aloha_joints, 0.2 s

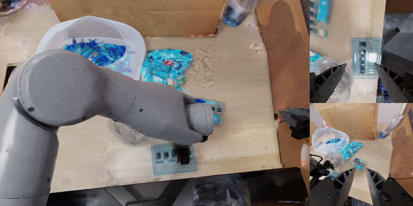R joints 13 51 -8 -131 71 48 31, 274 -387 322, 70 26 -66, 21 -97 -15, 24. L joints -17 -107 40 -91 -116 48 2, 257 -119 105, -1 3 -100, -100 0 1, 70. Camera 94 -31 848, 41 -4 -91, -10 -99 0
[-0.300, -1.870, 0.694, -1.590, -2.023, 0.845, 0.043, 0.84, 0.221, 0.883, -0.136, -2.294, 1.239, 0.842, 0.537, 0.29]

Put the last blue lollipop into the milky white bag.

[-0.329, -1.832, 0.692, -1.642, -2.026, 0.839, 0.049, 0.85, 0.197, 0.855, -0.127, -2.303, 1.338, 0.860, 0.443, 0.28]
